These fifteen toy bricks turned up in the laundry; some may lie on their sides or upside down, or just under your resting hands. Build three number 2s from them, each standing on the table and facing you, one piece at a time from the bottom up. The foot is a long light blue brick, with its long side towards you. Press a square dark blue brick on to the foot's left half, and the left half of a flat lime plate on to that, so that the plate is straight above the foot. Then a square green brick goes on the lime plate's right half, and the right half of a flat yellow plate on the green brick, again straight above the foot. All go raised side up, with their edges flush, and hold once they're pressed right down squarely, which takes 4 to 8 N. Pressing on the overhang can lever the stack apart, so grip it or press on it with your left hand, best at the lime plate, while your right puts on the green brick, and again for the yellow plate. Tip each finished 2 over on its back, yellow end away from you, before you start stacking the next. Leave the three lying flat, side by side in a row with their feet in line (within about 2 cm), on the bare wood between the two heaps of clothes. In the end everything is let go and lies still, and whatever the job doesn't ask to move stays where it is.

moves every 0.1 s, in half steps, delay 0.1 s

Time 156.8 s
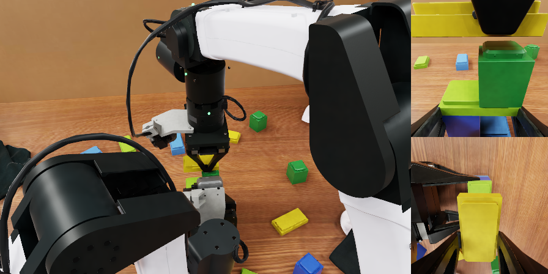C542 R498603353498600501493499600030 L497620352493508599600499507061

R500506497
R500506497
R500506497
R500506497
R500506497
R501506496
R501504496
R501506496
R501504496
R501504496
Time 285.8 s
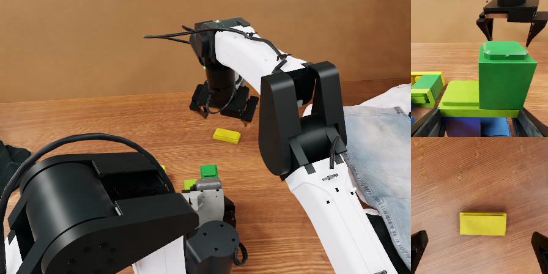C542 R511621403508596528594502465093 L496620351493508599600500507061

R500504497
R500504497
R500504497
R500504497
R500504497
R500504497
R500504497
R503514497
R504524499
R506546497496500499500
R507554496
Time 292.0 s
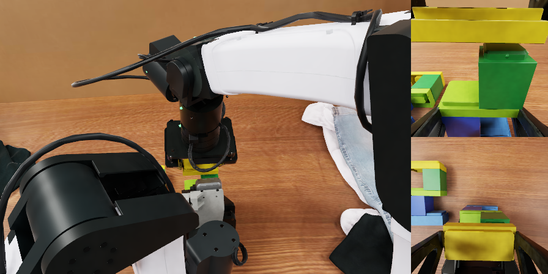C542 R496603352495596529600504507061 L496620351493508599600500507061

R503504500
R501508501499502499490
R501508501
R500508500497500497490
R500506500
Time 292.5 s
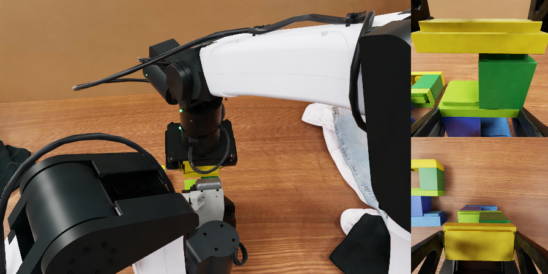C542 R496605351496596528600503507061 L496620351493508599600500507061

R500508500499500499490
R499512499496500499490
R500516497494500497490
R500518497494500497490
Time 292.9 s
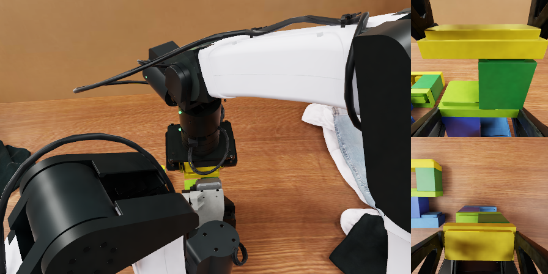C542 R497606352497596528600502506061 L496620351493508599600500507061

R500522497492500497490
R500522497492500497490
R499518496493500499490
R499524496493500499490
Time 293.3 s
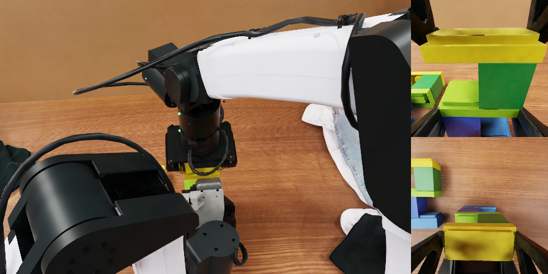C542 R497606352497596528600501506061 L496620351493508599600500507061

R499530496493500499490
R499530496493500499490
R499530496493500499490
R500530494493500499490
R500530494493500499490
R500530494493500499490
R500530494492500497490
R500530494492500497490
R500530494493500499490
R499530496493500499490
R500530494493500499490
R500530494493500499490
R500530494492500497490
R500530494492500497490
R500512497496500499514
R500496500500500500510
R500496500500500500516
R500488500501500501509
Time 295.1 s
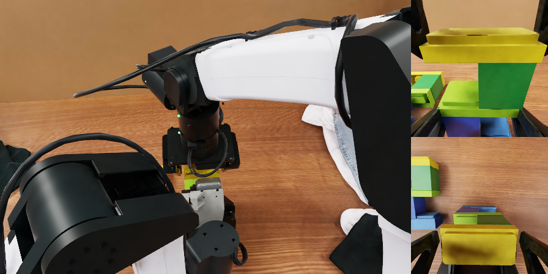C542 R497607352498596527600500506073 L496620351493508599600500507061

R500488500501500501505
R500488500
R500488500
R500488500
R499452504510500507514
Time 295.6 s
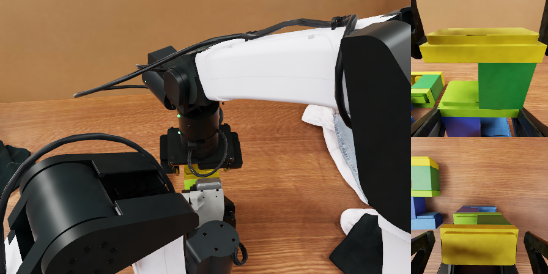C542 R497607352498596527600500506080 L496620351493508599600500507061

R497414508520500512514
R496406510522500514507
R494408511522500514500
R494426508515500510500
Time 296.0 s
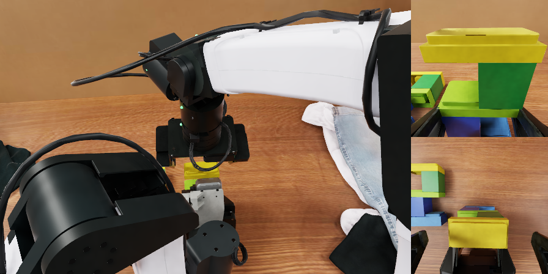C542 R497601352495595532600503506093 L496620351493508599600500507061

R494436506510500507500
R514426506507500507500
R532412510506500509500
R572426511500498506500
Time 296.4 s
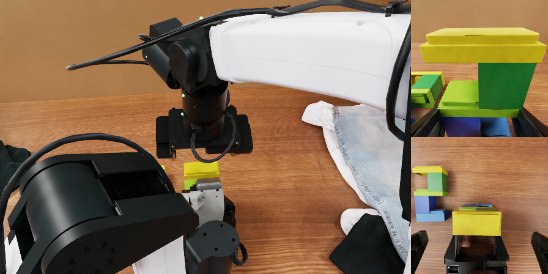C542 R499595350496595532600502506093 L496620351493508599600500507061

R603446511494494503500
R626474511489490500500
R630490510489486500500
R627504504487482501500
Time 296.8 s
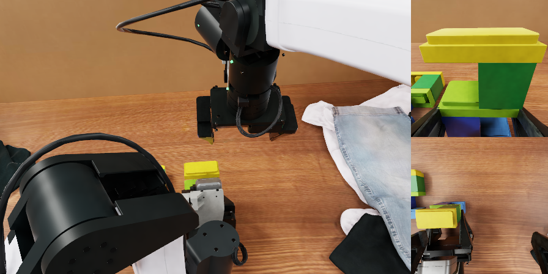C542 R517589353499596527600501502093 L496620351493508599600500507061

R623512497486480500500
R596516498490480501500 L507458504507500490490
R572518499491480503500 L511414509513500479490
R542516498493482504500 L508396506513500482490
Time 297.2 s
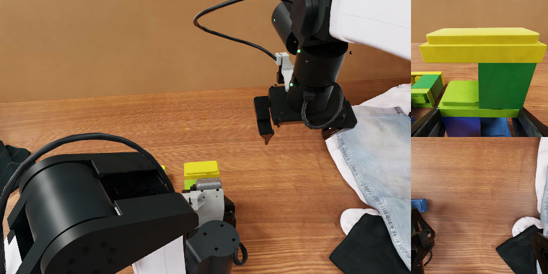C542 R539592354501598520600498504093 L496620351493509599600500507061

R525516500494486506500 L507378504513500479490
R510514499494488506500 L501404501504502490490
R501512499497492506500 L497436500496502501490
R497512500497494506500 L497450503484510507490
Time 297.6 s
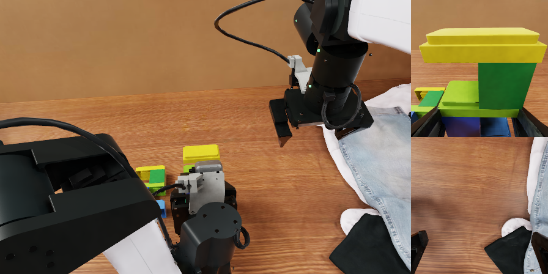C542 R544593354501598518600497509093 L496610351493510599600502507061

R497512500497496506500 L500448508476518504490
R499510501497496506500 L507430518468520493490
R499510501497498506500 L515422524462520484490
R499508501497498506500 L528422529458516474490
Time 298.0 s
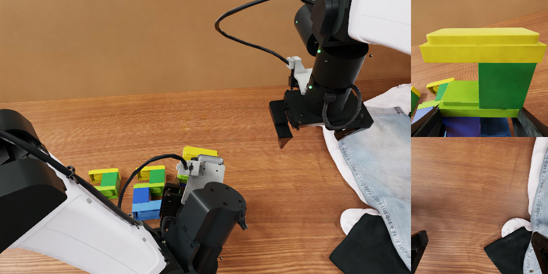C542 R544594354500598518599498511093 L492613349495535593597523496061

R499506499 L536420531455512468490
L535442530449504468490
L535464530447498471490
L535466530447492471490
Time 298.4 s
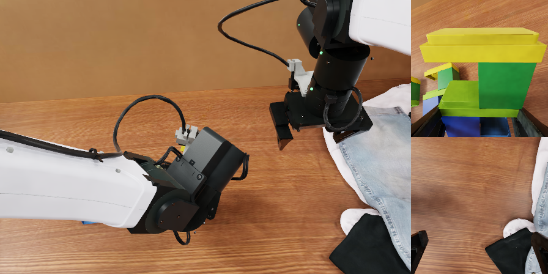C542 R543595354498599517599500512093 L490612350496568573596523484061

L534472531447490471490
L532478530447484471490
L531476531447480471490
L531480531448476473490
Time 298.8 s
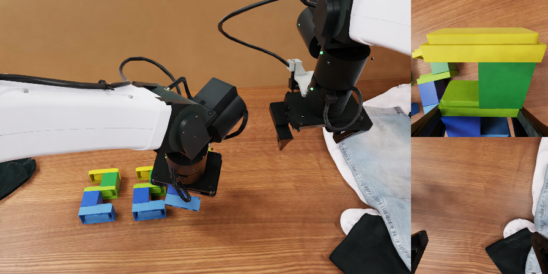C542 R543595354497599517599501512093 L490612350493591541598514485061

L529484533451472473490
L529490533456470476490
L528494531461470477490
L527504530471474478490
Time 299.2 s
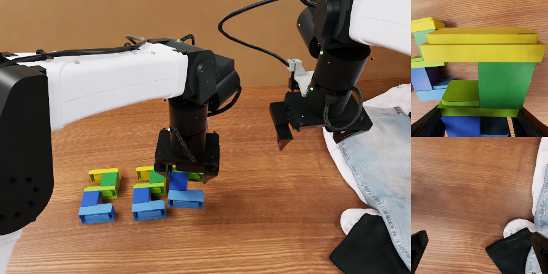C542 R543595354497599517599501512093 L490613351493600506600507497061

L524510530480478480490
L517524523490486484490
L511534517497492489490
L510526516503496492490
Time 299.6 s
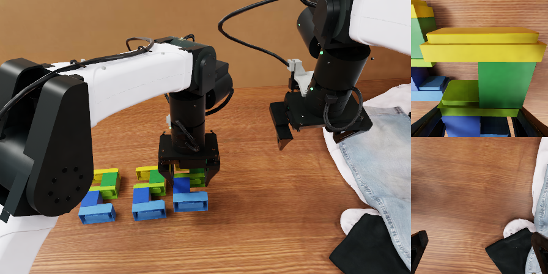C542 R543595354497599517599501512093 L491618352497599490600504506061

L507522513503496494490
L506512514504496496490
L505506517506498494490
L504502518507498496490
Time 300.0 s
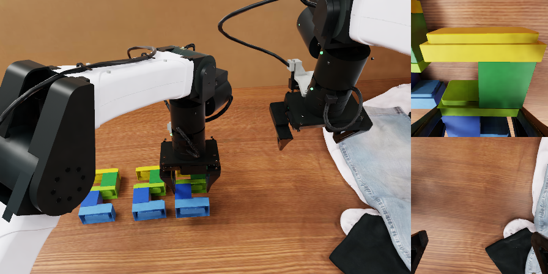C542 R543595354497599517599501512093 L491621352498599488600503507061

L503500517507498496490
L504498518507498496490
L504498518507498496490
L501496516506498497490
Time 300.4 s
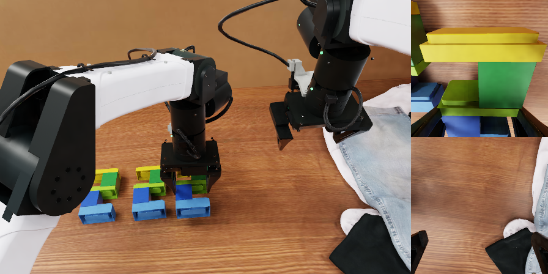C542 R543595354497599517599501512093 L492622352499599489600502507061

L500494511
L501494507
L503496506
L504494504
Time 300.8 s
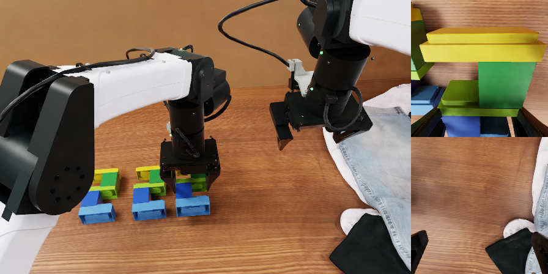C542 R543595354497599517599501512093 L491622353499599490600501508061

L503494503
L503494503
L503496503
L503496503
L503496503
L503496503
L503496503
L503496503
hold
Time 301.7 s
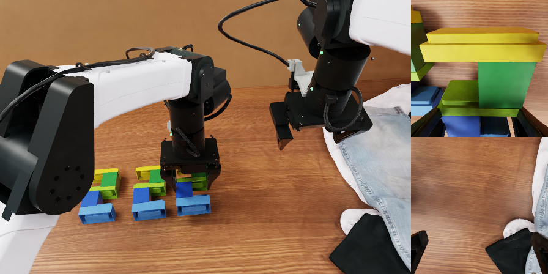C542 R543595354497599517599501512093 L492622354500600491600501508061

hold
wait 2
L499510499
L500520500
L499530499
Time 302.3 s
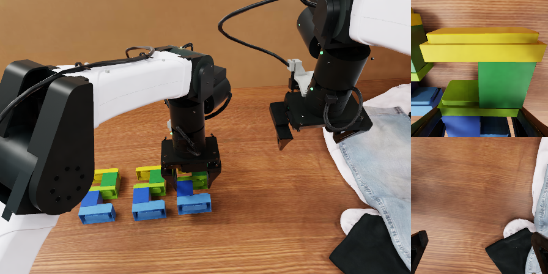C542 R543595354497599517599501512093 L492622354501600492600500508061

L496536493
L490540484493500504490
L489542483491500506490
L489536483491500506533
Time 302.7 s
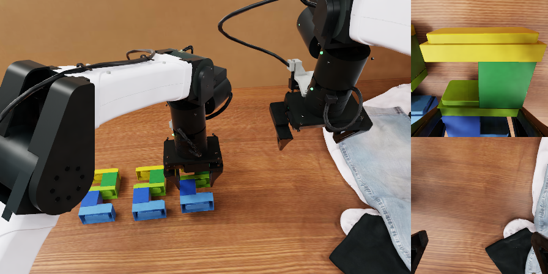C542 R543595354497599517599501512093 L493623356502600494600498508061

L490532484493500504533
L489530483493500504520
L489528483491500506500
L489524483491500506500
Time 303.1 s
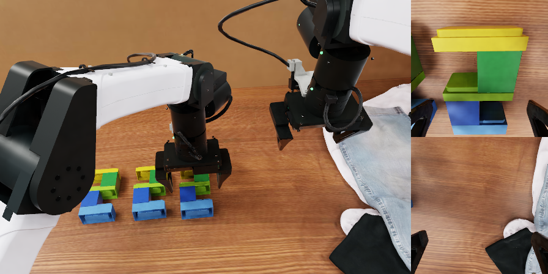C542 R543595354497599517599501512093 L493625356502600494600498508092

L490522484493500504500
L490512487494500503500
L494498494
L500464506504500499500
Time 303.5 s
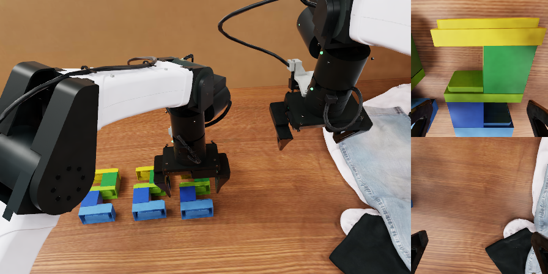C542 R543595354497599517599501512093 L492626354501600492600500508092

L504434513510500496500
L504392513511500494500
L506356514513500493500
L496358499513500493500
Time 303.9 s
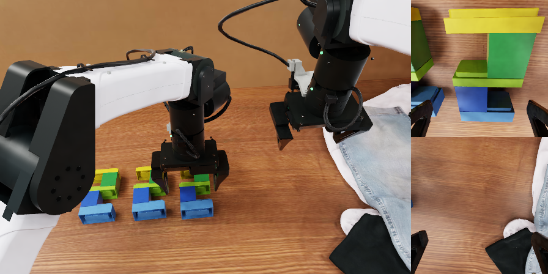C542 R543595354497599517599501512093 L491620353499599489600502508092

L485376484513500493500
L469424457509500494500
L460460442507500496500
L462480444503500497500
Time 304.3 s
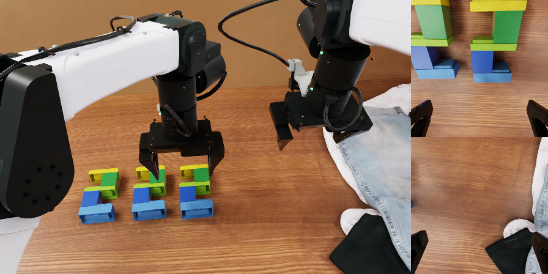C542 R543595354497599517599501512093 L488608348500600490600501508092

L471482459501500499500
L487478481
L494472494506500497500
L500470503509500494500
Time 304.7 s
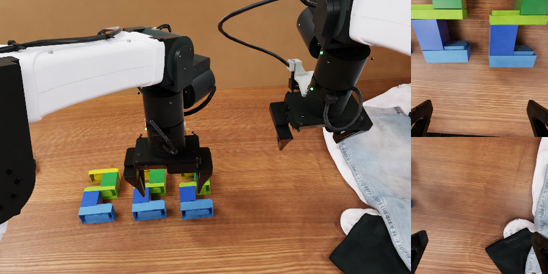C542 R543595354497599517599501512093 L483609341498599487600503508092

L500468503509500494500
L500468503509500494500
L500468503509500494500
L500474503507500496500
L499486501
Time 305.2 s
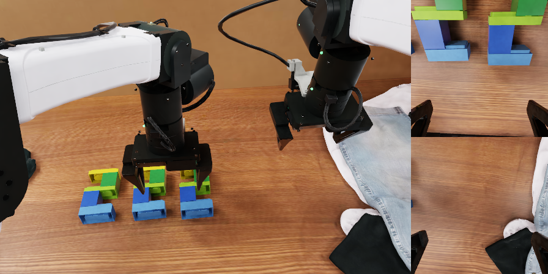C542 R543595354497599517599501512093 L484606341499599490600501508092

hold
hold
hold
hold
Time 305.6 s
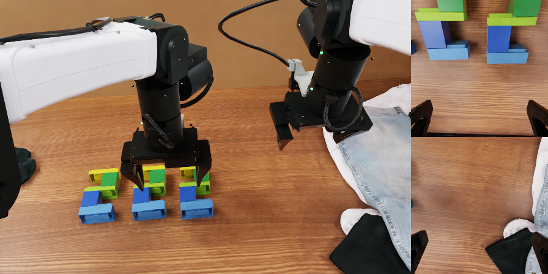C542 R543595354497599517599501512093 L484605341500600491600501508092

hold
hold
hold
hold
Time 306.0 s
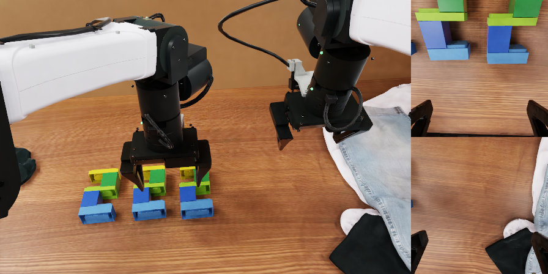C542 R543595354497599517599501512093 L483605341500600491600501508092

hold
hold
hold
hold
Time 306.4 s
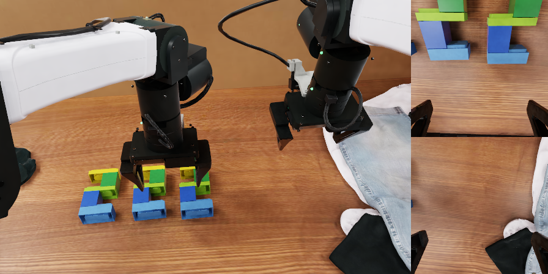C542 R543595354497599517599501512093 L483605341500600491600501508092

hold
hold
hold
hold
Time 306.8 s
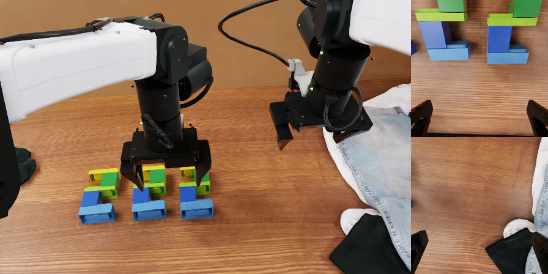C542 R543595354497599517599501512093 L483605341500600491600501508092

done
